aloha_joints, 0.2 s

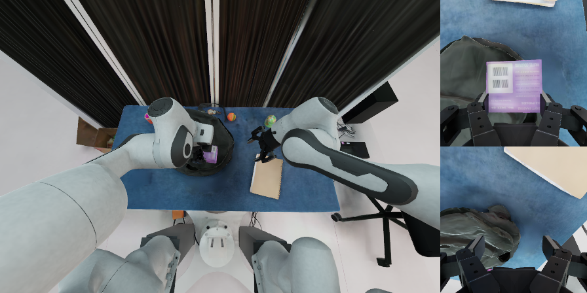R joints 86 -42 -84 -143 -19 132 46, 433 -139 187, -11 45 -89, -95 -31 -4, 74. L joints -19 -9 0 -147 -23 139 49, 415 66 189, -2 -27 -96, -100 10 -1, 58. Camera 187 1 848, 36 0 -93, 4 -100 1
[-0.332, -0.165, 0.001, -2.564, -0.409, 2.433, 0.861, 0.68, 1.505, -0.727, -1.465, -2.493, -0.329, 2.302, 0.798, 0.87]

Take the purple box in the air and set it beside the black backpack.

[-0.359, -0.041, -0.034, -2.453, -0.406, 2.452, 0.796, 0.21, 1.464, -0.772, -1.447, -2.535, -0.257, 2.391, 0.890, 0.93]
